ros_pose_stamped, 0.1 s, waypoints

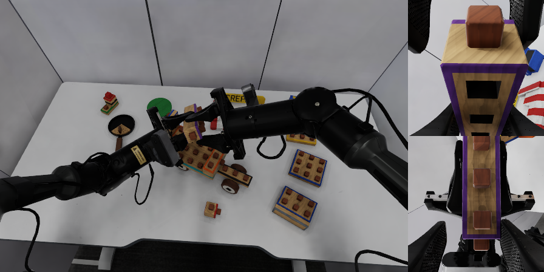R 307 25 294, 15 86 -48, -45 -38 -81, 46. L 359 45 246, 67 -74 -2, -46 -39 -80, 31. Camera 20 -8 695, 56 4 -83, 7 -100 0
right_pose: {position: {x: 0.3073, y: 0.0253, z: 0.2940}, orientation: {x: -0.829, y: 0.236, z: 0.055, w: 0.504}}
right_gripper: {position: 0.0465}
left_pose: {position: {x: 0.3594, y: 0.0454, z: 0.2461}, orientation: {x: -0.456, y: 0.550, z: -0.699, w: 0.031}}
left_gripper: {position: 0.0314}

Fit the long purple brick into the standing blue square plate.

right_pose: {position: {x: 0.2993, y: -0.0133, z: 0.3047}, orientation: {x: -0.840, y: 0.203, z: 0.035, w: 0.501}}
right_gripper: {position: 0.0475}
left_pose: {position: {x: 0.3583, y: 0.0454, z: 0.2481}, orientation: {x: -0.475, y: 0.535, z: -0.699, w: 0.018}}
left_gripper: {position: 0.0000}
